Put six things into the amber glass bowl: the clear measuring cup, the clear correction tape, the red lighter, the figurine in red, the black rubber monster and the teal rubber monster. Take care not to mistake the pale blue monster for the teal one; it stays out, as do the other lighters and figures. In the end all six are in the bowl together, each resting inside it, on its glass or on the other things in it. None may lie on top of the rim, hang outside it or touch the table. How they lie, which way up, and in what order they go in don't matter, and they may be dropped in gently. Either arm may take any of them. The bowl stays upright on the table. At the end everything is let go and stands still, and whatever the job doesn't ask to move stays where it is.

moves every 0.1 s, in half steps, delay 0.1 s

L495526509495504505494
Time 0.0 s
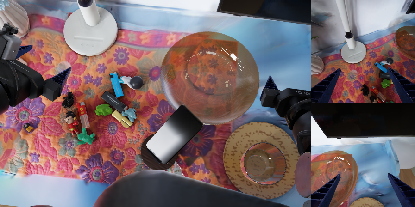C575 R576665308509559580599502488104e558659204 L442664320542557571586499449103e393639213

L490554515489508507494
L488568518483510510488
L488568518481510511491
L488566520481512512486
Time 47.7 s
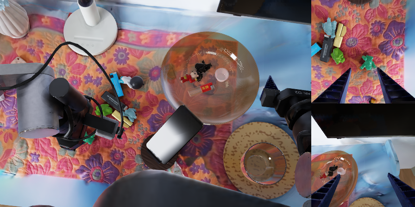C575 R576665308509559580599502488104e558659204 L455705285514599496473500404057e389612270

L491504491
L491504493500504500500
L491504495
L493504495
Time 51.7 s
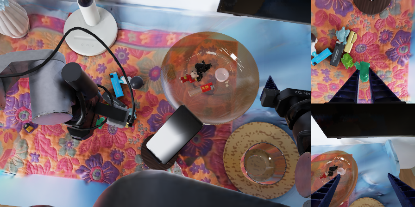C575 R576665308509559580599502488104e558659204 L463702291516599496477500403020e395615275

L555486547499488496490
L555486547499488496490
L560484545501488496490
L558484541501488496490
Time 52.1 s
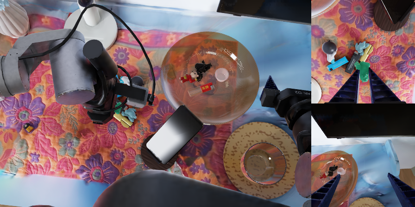C575 R576665308509559580599502488104e558659204 L475700300519598497486500401020e404619281

L563484536499488496490
L563486534499486496490e555522519
L566484530501486496490e554522515
L566486524499486496490
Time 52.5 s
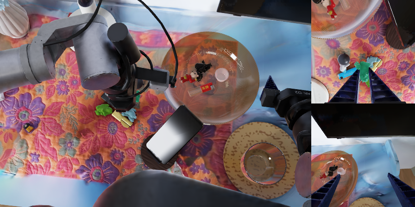C575 R576665308509559580599502488104e558659204 L488697307522598499495500400020e415622285

L569484519499488496490
L567486518501488496490
L568486513501488496490
L568490509501488496490
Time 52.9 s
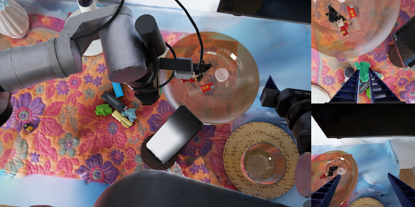C575 R576665308509559580599502488104e558659204 L502694310525597501504500400020e426625288

L570494509501488496490
L569500507499488496490
L569508507499488496490
L568516507501488496490
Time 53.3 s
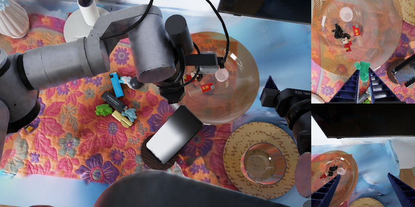C575 R576665308509559580599502488104e558659204 L516694311528596503513500401020e437626289

L563528506501488496490
L561536504501490496490
L553544503500490498490
L549548504500490498490
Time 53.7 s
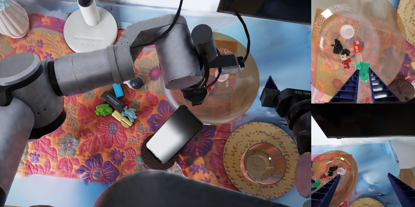C575 R576665308509559580599502488104e558659204 L530701312531595506521500402020e450629287

L541552505502492498490e550520477
L536556501502494500490
L530550498
L522540501
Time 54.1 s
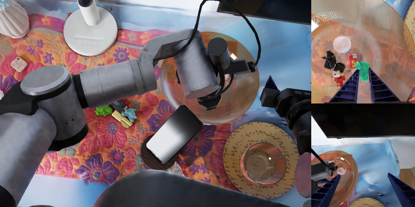C575 R576665308509559580599502488104e558659204 L538712312531595508525500403020e459632283

L511520505500498500526
L502506502500500500526
L500500502500500500521
hold
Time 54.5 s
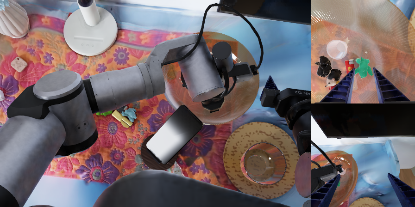C575 R576665308509559580599502488104e558659204 L540714312531595508526500403044e462632281

hold
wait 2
L496462502
L490428503
L479418509
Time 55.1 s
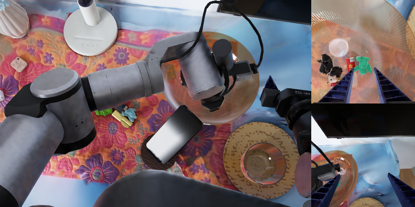C575 R576665308509559580599502488104e558659204 L539710312531595508526500403045e460631283

L469428506e453472530
L459438507e451474527
L459442509
L476468503
